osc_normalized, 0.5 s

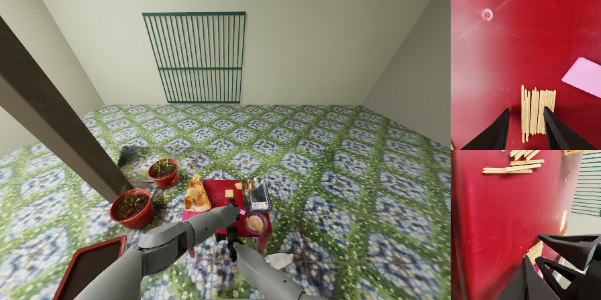R 511 29 18, 83 12 -54, 54 8 84, 0. L 569 21 15, 26 1 -97, -5 -100 -2, 41. Base. Camera 155 60 979, 77 0 -64, -1 -100 0

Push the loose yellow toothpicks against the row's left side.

[-0.008, -0.021, -0.060, 0.000, 0.000, 0.000, 1.00, 0.000, 0.000, 0.000, 0.000, 0.000, 0.000, 0.08, 0.000, 0.000, 0.000]
